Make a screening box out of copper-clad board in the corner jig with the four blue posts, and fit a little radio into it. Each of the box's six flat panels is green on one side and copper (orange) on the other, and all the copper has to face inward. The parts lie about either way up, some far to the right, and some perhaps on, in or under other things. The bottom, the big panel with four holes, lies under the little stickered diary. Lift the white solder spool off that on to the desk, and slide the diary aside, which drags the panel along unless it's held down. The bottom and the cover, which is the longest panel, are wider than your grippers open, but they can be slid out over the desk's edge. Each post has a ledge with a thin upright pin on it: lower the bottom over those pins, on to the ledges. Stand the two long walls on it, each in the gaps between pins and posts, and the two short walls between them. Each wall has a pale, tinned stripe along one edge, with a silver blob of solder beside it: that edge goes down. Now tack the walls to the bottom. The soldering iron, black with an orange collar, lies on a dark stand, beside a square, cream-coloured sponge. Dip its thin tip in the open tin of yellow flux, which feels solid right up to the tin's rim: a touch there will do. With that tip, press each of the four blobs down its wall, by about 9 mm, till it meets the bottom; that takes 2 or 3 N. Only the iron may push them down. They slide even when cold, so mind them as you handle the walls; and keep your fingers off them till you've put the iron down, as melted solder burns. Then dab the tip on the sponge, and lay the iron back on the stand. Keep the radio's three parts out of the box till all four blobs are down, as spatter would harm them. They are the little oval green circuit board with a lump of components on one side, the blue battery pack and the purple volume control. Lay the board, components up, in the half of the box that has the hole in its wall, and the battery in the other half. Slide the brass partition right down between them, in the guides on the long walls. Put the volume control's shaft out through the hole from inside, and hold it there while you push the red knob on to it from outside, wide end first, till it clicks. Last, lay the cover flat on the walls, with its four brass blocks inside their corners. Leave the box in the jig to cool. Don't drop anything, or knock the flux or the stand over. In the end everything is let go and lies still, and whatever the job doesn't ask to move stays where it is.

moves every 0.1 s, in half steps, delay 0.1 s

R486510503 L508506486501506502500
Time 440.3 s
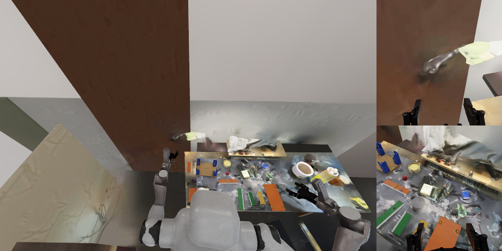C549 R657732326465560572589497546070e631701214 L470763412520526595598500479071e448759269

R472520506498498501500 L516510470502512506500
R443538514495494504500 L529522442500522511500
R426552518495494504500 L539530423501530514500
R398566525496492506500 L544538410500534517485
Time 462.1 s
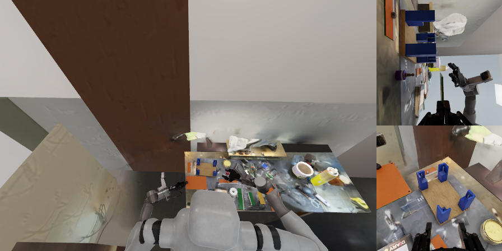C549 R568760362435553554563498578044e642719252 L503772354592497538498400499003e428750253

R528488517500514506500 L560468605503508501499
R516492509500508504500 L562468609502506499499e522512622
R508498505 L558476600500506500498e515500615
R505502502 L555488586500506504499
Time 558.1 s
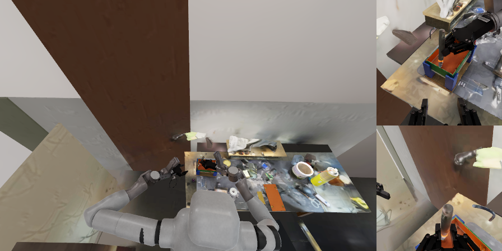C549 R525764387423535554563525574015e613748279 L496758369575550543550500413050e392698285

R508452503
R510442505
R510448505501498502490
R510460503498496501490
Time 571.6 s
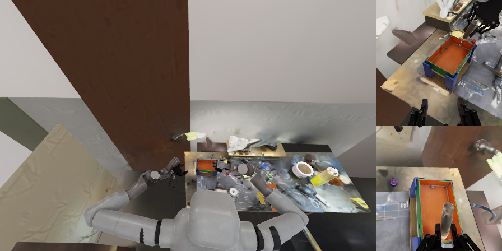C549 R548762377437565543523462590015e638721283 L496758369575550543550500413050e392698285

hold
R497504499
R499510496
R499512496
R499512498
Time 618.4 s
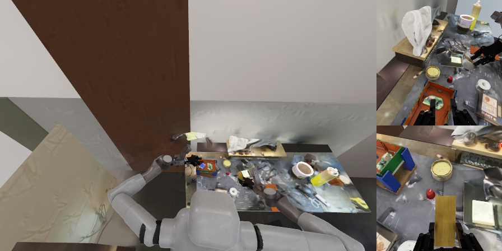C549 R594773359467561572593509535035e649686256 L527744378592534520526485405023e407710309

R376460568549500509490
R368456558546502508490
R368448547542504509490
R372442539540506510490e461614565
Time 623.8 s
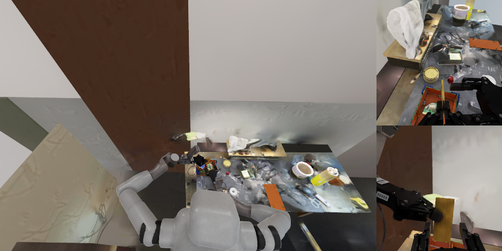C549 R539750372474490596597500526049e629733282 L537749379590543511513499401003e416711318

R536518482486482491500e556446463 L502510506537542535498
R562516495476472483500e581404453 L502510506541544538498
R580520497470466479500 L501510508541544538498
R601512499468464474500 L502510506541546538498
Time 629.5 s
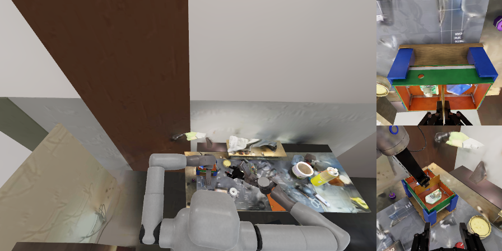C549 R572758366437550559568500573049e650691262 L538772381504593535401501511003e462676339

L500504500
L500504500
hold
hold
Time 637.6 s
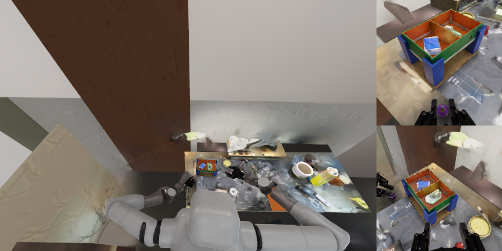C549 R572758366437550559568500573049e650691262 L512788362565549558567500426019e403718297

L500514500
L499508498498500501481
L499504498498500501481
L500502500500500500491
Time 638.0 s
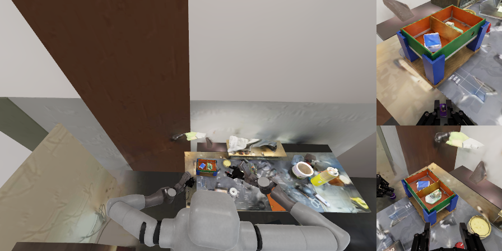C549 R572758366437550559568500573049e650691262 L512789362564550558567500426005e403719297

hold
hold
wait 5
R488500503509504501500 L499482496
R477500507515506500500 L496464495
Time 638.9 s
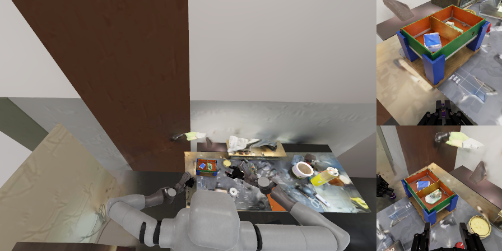C549 R573757367438548562570497571049e650693263 L512789361564550558567500426005e403718297

R446504504526510505500 L507436502506508498496
R431502510535518508500 L519418510513514495496
R406506502542522509493 L540394521523524493496
R394502505549528511493 L554380528531532490496
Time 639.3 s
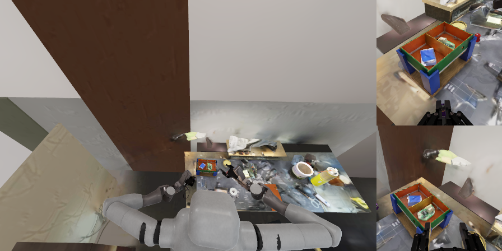C549 R562756371448528581579480558047e647703268 L516775362572544554559504419005e401714298

R392502497546528512490 L560378543534532489496
R402504495540526510494e421652535 L557390553534532489496
R419504497533524508494e415632518 L551406553533528491496e521508531
R435506498529524508500 L542420552529524493496e525512531
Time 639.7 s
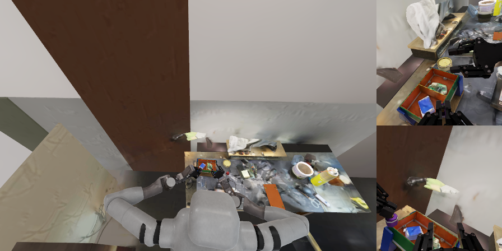C549 R544754372465496594590470532037e635727277 L528753369586527543539520410005e403712303

R448504499524518506500 L535448546523520493496
R456506498517514504500 L526468546522518496496
R472504500511510502500 L514488535514512499496
R480502499507506502500 L506498526511506500496
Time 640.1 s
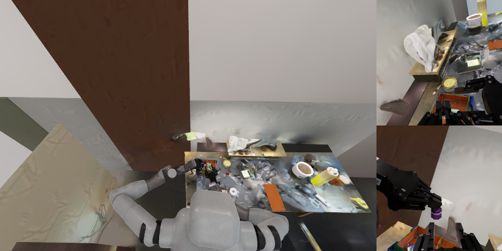C549 R536754372476481595593469517036e623741279 L534746377592518534528532409005e408714308

R491502499e484516487 L503500512
R495502498e492510486 L500500506
R502504499
hold
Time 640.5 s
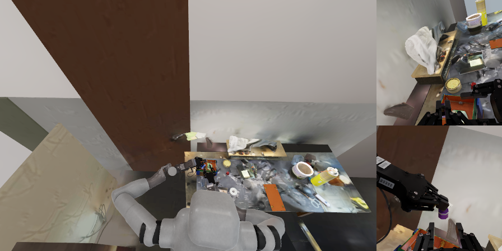C549 R535754372477480595594469516036e619744278 L534747378592518534527534410005e409714309

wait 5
R494496513
R491494527
R492490533
R493490533
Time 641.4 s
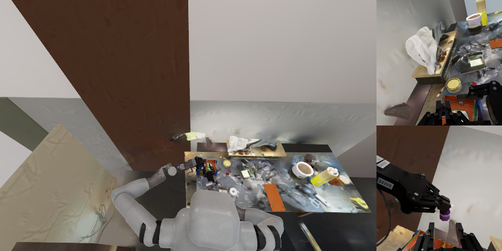C549 R534754376477480595594469516036e618744280 L534747378592517534527534410005e409714310

R494492528
R495494526e488508503
R495496521e489508500
R498496518
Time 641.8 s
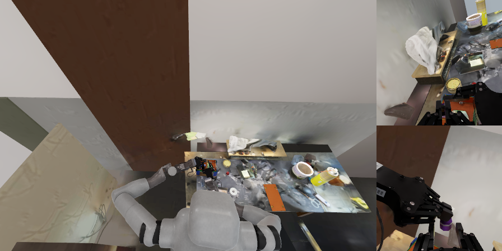C549 R533752381477480595594469516036e616745282 L534747378592517534527534410005e409714310

R499498509500500500464
R500498504500500500464
R501500502500500500477
R500500500500500500481
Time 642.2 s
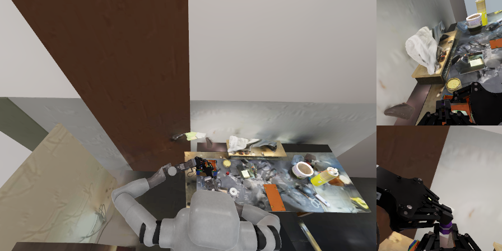C549 R532752382477480595594469516019e615746282 L534747378592518534527534410005e409714310

R500500500500500500481
R500500500500500500481
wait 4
L500500500500500500518
L500500500500500500518
L500500500500500500514
hold
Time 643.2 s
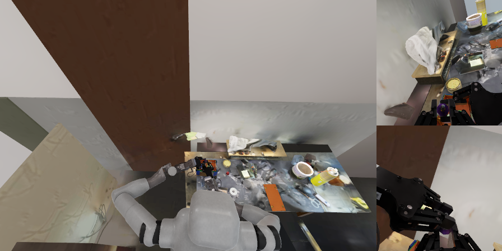C549 R532752382477480595594469516019e615745282 L534747378592517534527534410021e409714309

hold
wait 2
R515502500495496498490 L487496494
R530506499490494495490 L474494489
R562504499482490492490 L463494487
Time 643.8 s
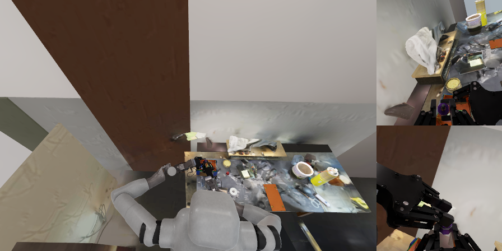C549 R535753382475484595593468519019e621741280 L532746377592517534527534410021e407713308

R581506498472484489490 L460494486
R612504495464480486490 L480504488496496500500
R627502491459476484490e610362440 L503512492492494501500
R637494483456472485490e595342431 L542526492487490505500
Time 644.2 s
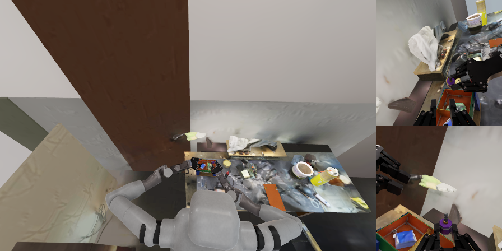C549 R553757380459512591585470542019e638722273 L528746376592518536529532410021e406713306

R638492474453472488490 L568538493485488506500
R625484468459476494490 L602550486481486505506
R612480469465480499490 L616562489475480508506
R595484469472484500490 L632566485473478508508e614584544
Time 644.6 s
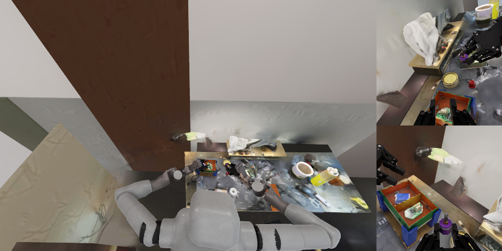C549 R576757373443541571573487567019e649696263 L545755376585529545540522411026e418721313

R587484475478490500490 L634568486473478508505e633588532
R564490477482492503490 L624566488472476506507
R554492483486494501490 L612564491475478508505
R534494489492496501490 L591562490479482506505
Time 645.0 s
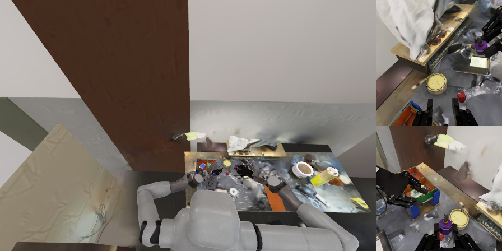C549 R589755367437549560568499573019e650685258 L569769375574543552554509416034e441734318

R524494495496498500490 L572562493483482505500
R509496496 L546560497486486501500
R504498500 L530556495489490498500
L513542499491492499500e529520480
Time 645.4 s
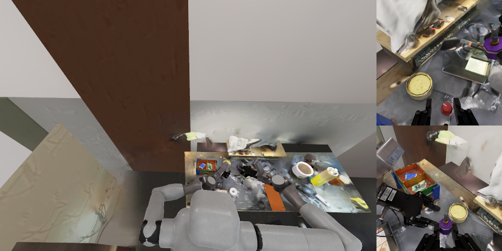C549 R592754366436550559568500573019e650683258 L580779374569548555561502421036e457741317

L507530497494494500500
L504514499
L500508500
hold
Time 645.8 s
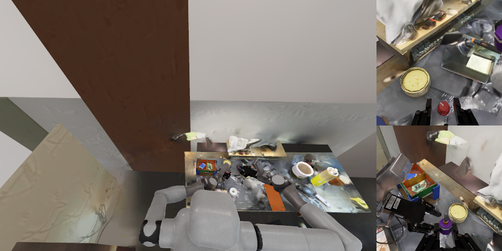C549 R592754367436550559568500573019e650683258 L582783374567550555563500423036e461743315

hold
L503516501
L505532502
L506542500
L506542500
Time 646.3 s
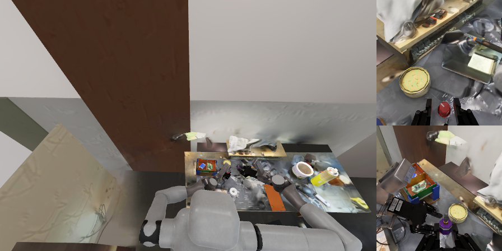C549 R592754367436550559568500573019e650683258 L582787374567549555564500423036e462743314

L506534500
L505530502
L504522500
L502518499
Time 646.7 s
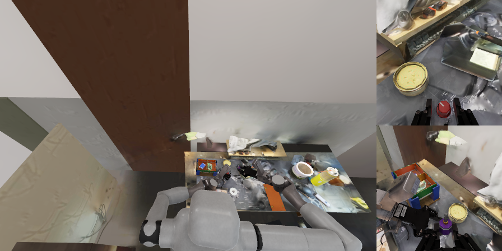C549 R592754367436550559568500573019e650683258 L584792375567550555564500423036e464744313

L501510497500502500465
L499506498500502500465
L497504499501500502477
L496504500499500503483
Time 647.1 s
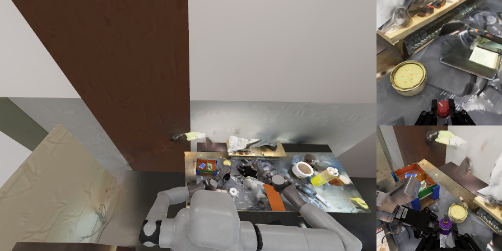C549 R592754367436550559568500573019e650683258 L584793375568549555563500422019e465744313

L497504499498500501483
L499504498500500500483
L497504499
L497506499
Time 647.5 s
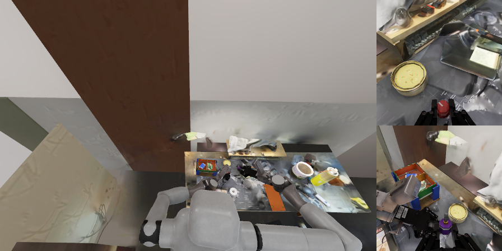C549 R592754367436550559568500573019e650683258 L584793375568549555563500422019e464744313

L497504499
L497504499
L497504499
L497504499
L497504499
L497504499
L497504499
L497504499
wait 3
R496500501502494495490 L497486497
R491500504505486492490 L496470495
R482496509511476483490 L499452487510504503490
R477496513515468477490 L503438480522508502490
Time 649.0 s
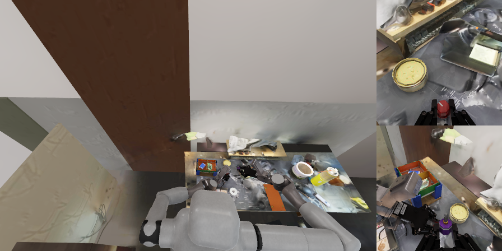C549 R591755366435554554560492580019e650687260 L582790373566550556563503422019e462744314

R467490519517456472490 L495442465538514504490
R462492523519450467490 L485450456548518507490
R459484531523448465490 L464460452555524509490
R456486530522446463490 L448464454561528508490
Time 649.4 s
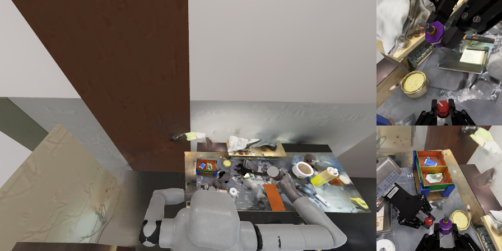C549 R584756368434565536523472593019e648698268 L578780366571534561552532421019e453741315

R454484531522446463490 L435478461563528512490
R451482530522444463490 L435482465562526516490e428470507
R451484528520446462490e461540593 L438486473563526523490e437464510
R449488529520446462490 L439490476560526526490
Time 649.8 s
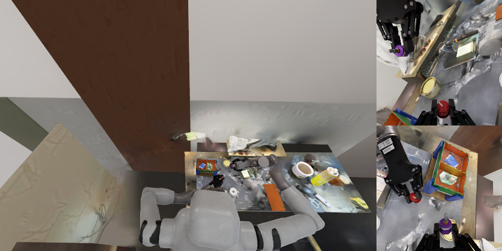C549 R577755372444580521476460589019e643708283 L565777358580516558531571437019e439735317

R446490527520444462490 L443492486558524529490
R447494525517444461490 L445494491557524529490
R445498524516444459490e467430590 L453496495550522530490
R450502526519444454490 L459498499548518529490
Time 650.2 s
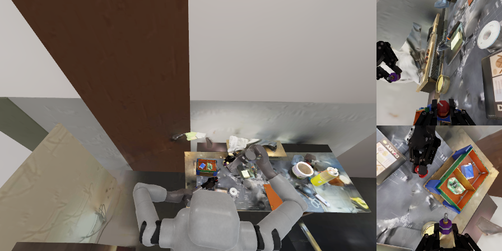C549 R568756376462592512434464566019e634706301 L553778355586512549505595468019e430726320

R445510524519446456490 L470496499542516524490
R438522518516448457490 L475498501534514521490
R435532508513452461490 L482494503526512518490
R436536506512456465490 L486494501522508513490e487482501
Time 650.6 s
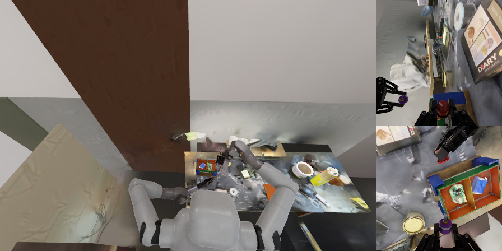C549 R557760380487598514407483533019e624697315 L547778355589515544487599493019e427719323

R444538500510464470490 L492492501516506507490e490492497
R450538498508470476490e442476540 L496496501508504503490
R465538499504478483490e458476529 L503494501
R481536501504486488490 L503494501
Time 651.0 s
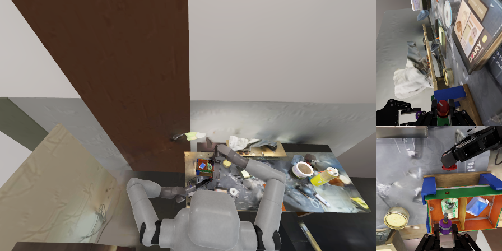C549 R547768380500598518401498512019e614694323 L546778355589515542483599501019e425717323

R496528501502494495490 L503494503
R497522497 L505494502
R499512498e495478504 L505494502
R502506499e495476504 L505494502
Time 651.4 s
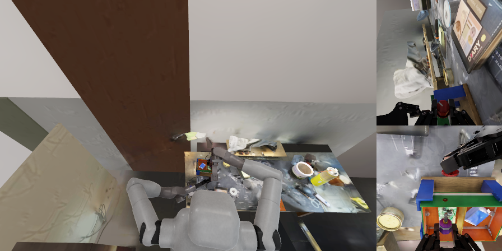C549 R546773380501598518400499510019e612693325 L545778355589515542483599501019e425717323

R503496503 L504492500
R499498503 L504492500
R498500501 L504494500
L504494500
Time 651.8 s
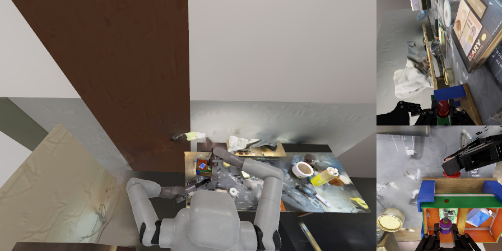C549 R547772380502598519400500510019e611690325 L545778355589515542483598501019e425717323

L504494500
L504494500
L504494500
L504496499
L504498499
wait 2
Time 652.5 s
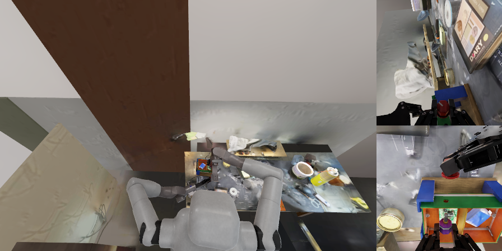C549 R546772380502598519400500510019e611690325 L546778355590515542483599501019e425717323

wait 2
R498510501
R498518501
R500524500e490484506
R500526500e488478507
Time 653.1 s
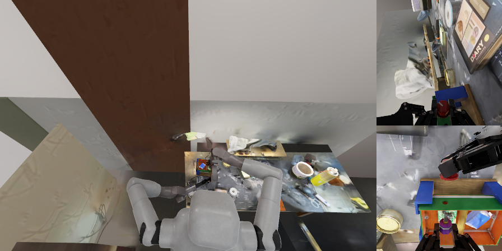C549 R545776380500598518400499510019e610690326 L546778355590515542483599502019e425717323

R505516502
R504514500
R503508501
R500504500e494490502
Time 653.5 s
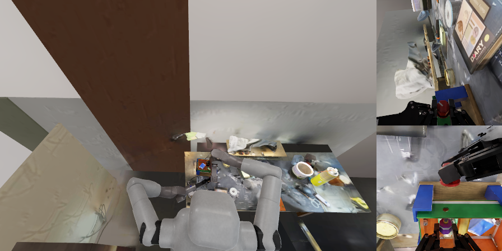C549 R546778380501598519400500510019e609688326 L546778355590515542483599502019e425717323

Re494488502
hold
hold
hold
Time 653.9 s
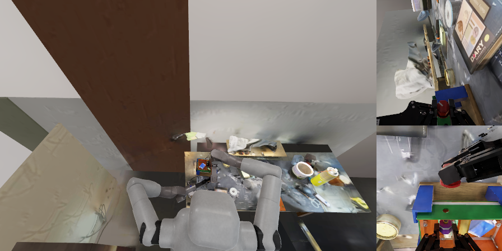C549 R546778380502598519400500509019e609687327 L546778355590515542483599502019e425717323

hold
R500502500502500499490
R500502500504500499490
R501502497
R500502494e496480501
R500502496e496474501
